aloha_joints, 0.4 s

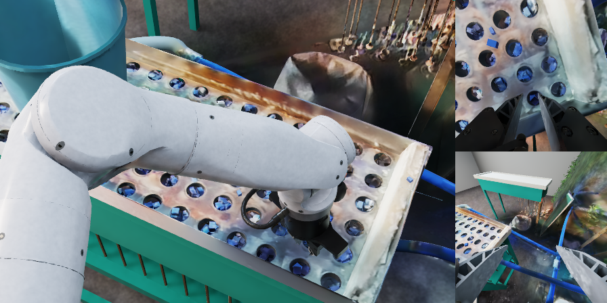R joints -62 -27 71 -104 73 53 -8, 554 -292 240, 78 22 -59, 29 -96 2, 82. L joints -12 -72 40 -81 -148 46 31, 453 59 37, 6 -4 -100, -46 -89 1, 25. Camera 3 2 865, 57 23 -79, 36 -93 -2
[-0.210, -1.264, 0.699, -1.414, -2.582, 0.805, 0.533, 0.31, -1.076, -0.469, 1.246, -1.816, 1.274, 0.919, -0.134, 0.99]

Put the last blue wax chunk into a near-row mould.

[-0.177, -1.262, 0.689, -1.226, -2.212, 0.869, 0.166, 0.32, -1.076, -0.469, 1.246, -1.816, 1.274, 0.919, -0.134, 0.99]
